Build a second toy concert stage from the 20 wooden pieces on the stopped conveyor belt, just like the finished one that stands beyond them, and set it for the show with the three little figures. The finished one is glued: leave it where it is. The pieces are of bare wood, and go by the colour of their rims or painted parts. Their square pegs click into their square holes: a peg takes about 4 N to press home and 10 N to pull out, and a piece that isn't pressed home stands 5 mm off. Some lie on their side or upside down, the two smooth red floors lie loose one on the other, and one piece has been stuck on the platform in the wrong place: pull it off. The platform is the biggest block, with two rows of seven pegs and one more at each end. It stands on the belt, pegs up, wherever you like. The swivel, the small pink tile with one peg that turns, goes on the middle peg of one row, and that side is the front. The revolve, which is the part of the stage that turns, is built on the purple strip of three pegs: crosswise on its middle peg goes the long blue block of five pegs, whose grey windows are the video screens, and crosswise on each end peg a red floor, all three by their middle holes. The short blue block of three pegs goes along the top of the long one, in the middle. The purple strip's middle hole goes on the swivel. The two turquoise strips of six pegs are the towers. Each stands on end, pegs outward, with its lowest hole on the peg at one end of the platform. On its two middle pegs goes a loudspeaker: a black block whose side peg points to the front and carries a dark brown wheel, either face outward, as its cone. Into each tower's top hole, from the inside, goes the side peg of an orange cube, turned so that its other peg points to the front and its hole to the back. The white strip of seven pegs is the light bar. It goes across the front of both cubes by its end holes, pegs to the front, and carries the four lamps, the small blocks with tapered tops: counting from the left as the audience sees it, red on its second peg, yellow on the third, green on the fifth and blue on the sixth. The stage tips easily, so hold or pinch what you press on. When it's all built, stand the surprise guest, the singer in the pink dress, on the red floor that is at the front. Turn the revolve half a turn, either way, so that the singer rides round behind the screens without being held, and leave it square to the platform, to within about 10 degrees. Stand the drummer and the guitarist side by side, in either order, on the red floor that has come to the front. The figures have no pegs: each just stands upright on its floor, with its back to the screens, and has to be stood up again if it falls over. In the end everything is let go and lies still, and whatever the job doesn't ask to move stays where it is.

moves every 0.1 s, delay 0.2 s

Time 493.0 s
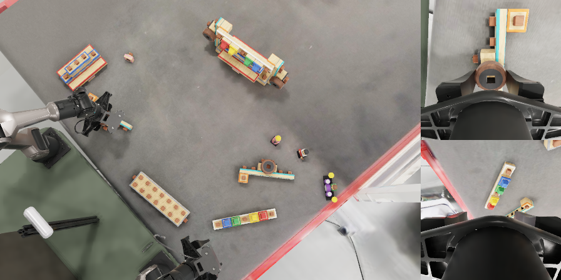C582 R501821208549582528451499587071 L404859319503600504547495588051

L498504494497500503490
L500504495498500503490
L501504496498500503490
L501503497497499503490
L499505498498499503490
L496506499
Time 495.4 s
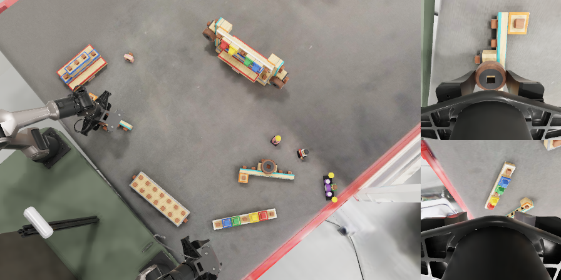C582 R501821208549582528451499587071 L403857319501600502546498589051

L495499498
L495499498
L495499498
L495499498
L496499498
L497499498
L498500499
L498500499
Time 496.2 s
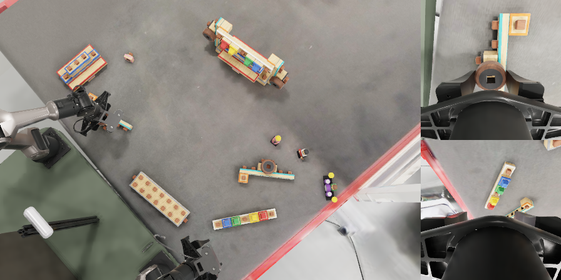C582 R501821208549582528451499587071 L402857318501600502546498589051

hold
hold
hold
hold
L500501498500501500490
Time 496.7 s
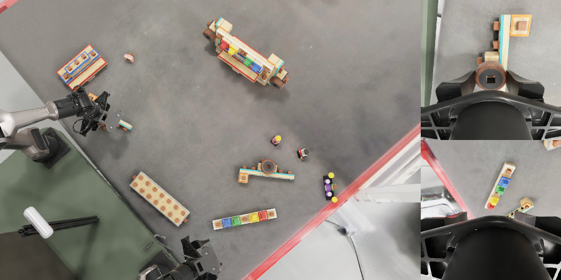C582 R501821208549582528451499587071 L402858318500600502546499589051

L499502496
L499503498
L500504500
L502505501
L502505502
L503505502
L504505503
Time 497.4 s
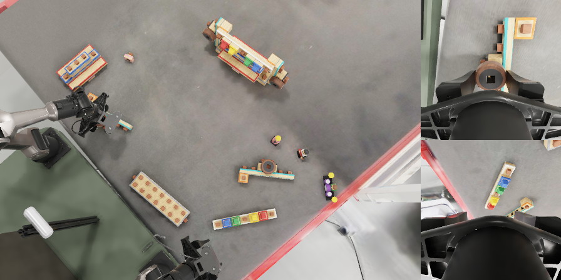C582 R501821208549582528451499587071 L400859317499600501547500588051

L506505503
L507505503
L509504504
L510504505
L511505506
L512505506
L510506505
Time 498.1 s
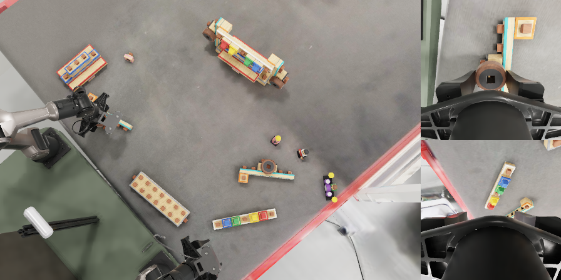C582 R501821208549582528451499587071 L400859317498600501547501588051

L508507504
L507506504
L507506504
L507507504
L507507504
L507506504
L507506503
L507507503
L507507503
L506504500
L505502497500500499490
L507503497
L509504497
L508503496
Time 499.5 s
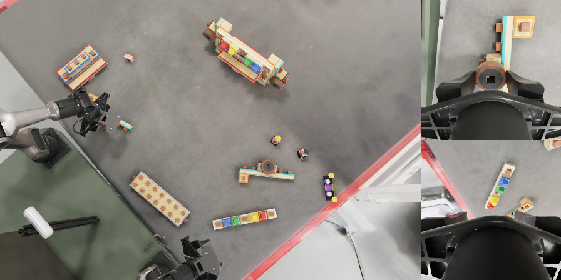C582 R501821208549582528451499587071 L401859317498600501547500588051

L505503496
L503504498
L501504499500499498490
L499504498
L498504498
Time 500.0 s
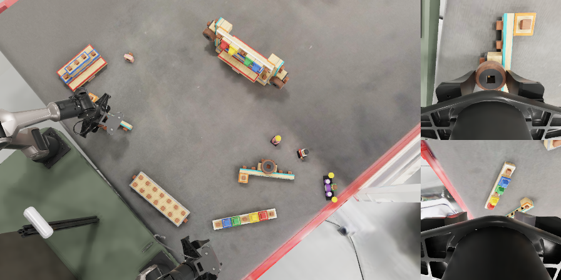C582 R501821208549582528451499587071 L401859317498600501548500588051

L501503497
L504503497
L506503498
L507503499
L508503500
L509503502
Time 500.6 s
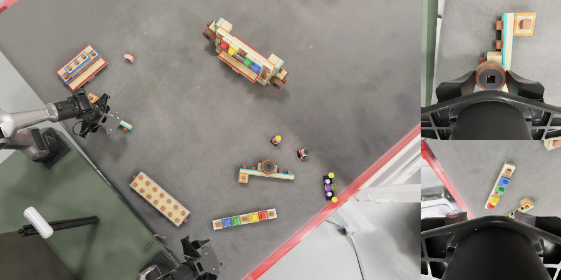C582 R501821208549582528451499587072 L401859317500600502547498588051

L510503502
L511503503
L509504504
L506506504
L506506504
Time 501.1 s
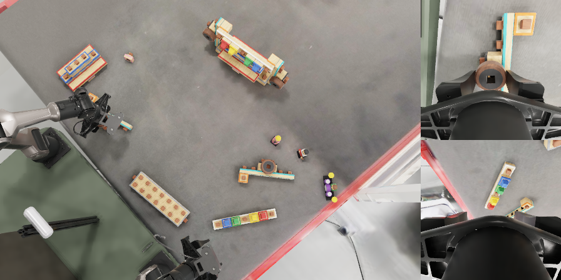C582 R501821208549582528451499587072 L401859317498600501547500588051

L507506503
L507506503
L507506503
L507506503
L507506503
L507506503
L507506503
L503503503500496499490
L499501503500493499490
L500502503500490499490
L500502503500489500490
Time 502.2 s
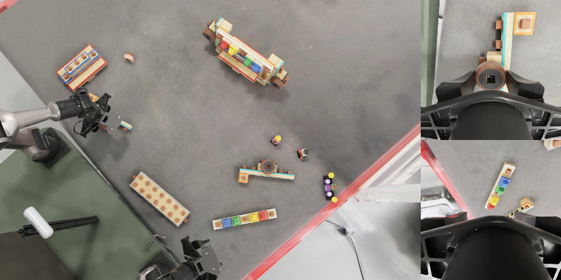C582 R501821208549582528451499587072 L402859317499600501546500589051

L500502502501489500490
L501502502501489500490
L501502502501490499490
L501502502500490499490
L501502502500490500490
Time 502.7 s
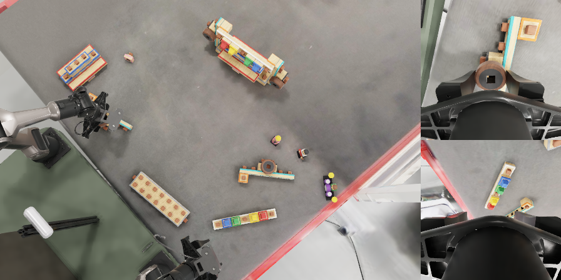C582 R501821208549582528451499587072 L401859317498600501533500594051

L501502502501490500490
L501502502501489500490
L502502502501490499490
L502502502500493499490
L501502502500496500490
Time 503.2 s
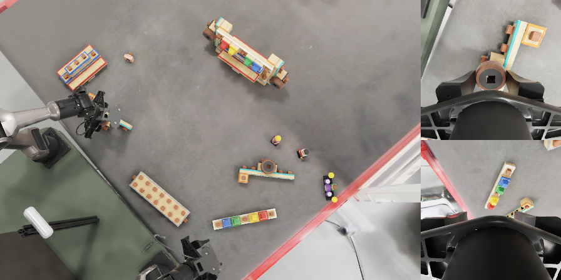C582 R501821208549582528451499587072 L401859317498600501520500598051

L501502502
L501502502
L502502502
L501502502
L501502501
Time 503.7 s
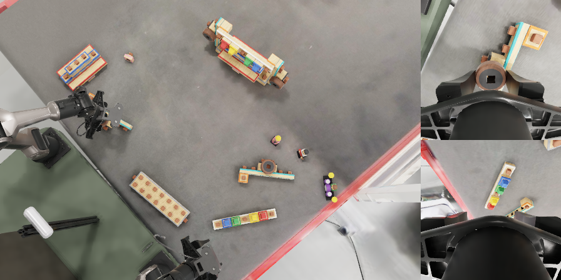C582 R501821208549582528451499587072 L401859317498600501518500598051

L501501501
L501501501500503500490
L502502500500506500490
L502501500500509500490
L502501500500510500490
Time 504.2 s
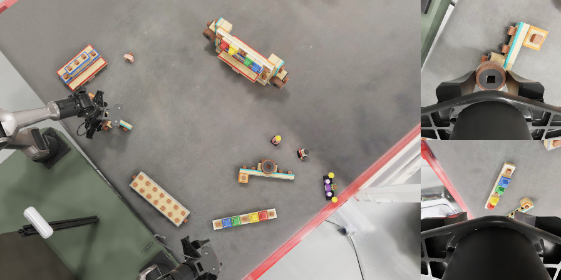C582 R501821208549582528451499587072 L401859317498600501519500598051

L502501500500511500490
L502502500500511500490
L501501500500511500490
L501501500500511500490
L501501500500511500490
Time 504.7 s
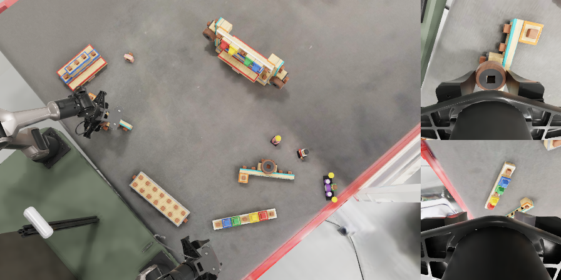C582 R501821208549582528451499587072 L401859318499600501531499595051

L501501499500511500490
L501501499500511500490
L501501498500511500490
L501501498500511500490
L501501498500511500490
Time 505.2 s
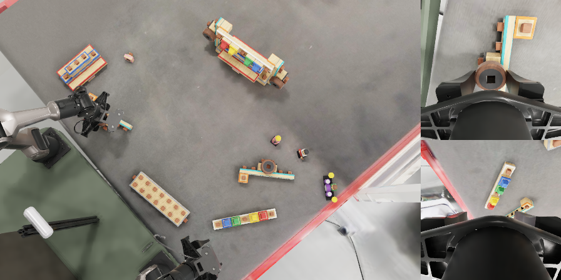C582 R501821208549582528451499587072 L401859318499600501544499590051

L501501499500511500490
L501501498499511500490
L500501498499511500490
L500501498499511500490
L501501498499510500490
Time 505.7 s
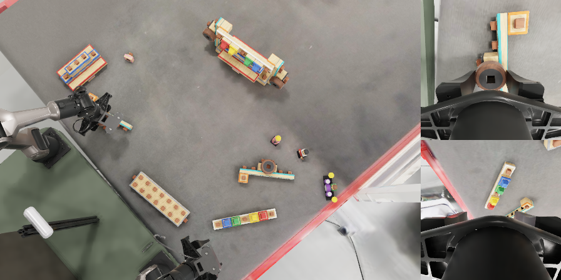C582 R501821208549582528451499587072 L402859318500600502557499582051

L500501497499510501490
L500502497499510501490
L500502497499510501490
L500502497499511501490
L500501497499511501490
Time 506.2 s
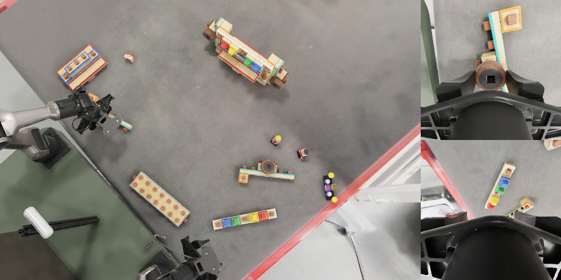C582 R501821208549582528451499587072 L402859318500600502565499576051

L499502497499508501490
L499502497499505501490
L500502498
L499502497
L499502497
